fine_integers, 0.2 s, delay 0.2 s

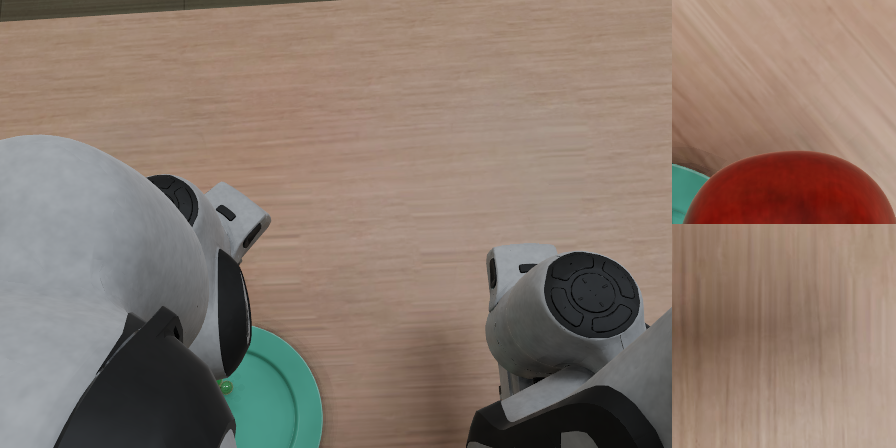R 318 -153 128, 0 0 -100, 100 0 0, 77. L 414 184 103, 2 1 -100, 76 -65 1, 68. Camera 208 41 915, 32 -1 -95, -4 -100 0
31790,-15344,12833,-22205,-22195,-34,7691,41415,18431,10340,-28511,-13096,-425,6817

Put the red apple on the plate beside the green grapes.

31791,-15349,12828,-22185,-22212,-27,7800,33802,15485,12718,-28481,-13078,17,6352
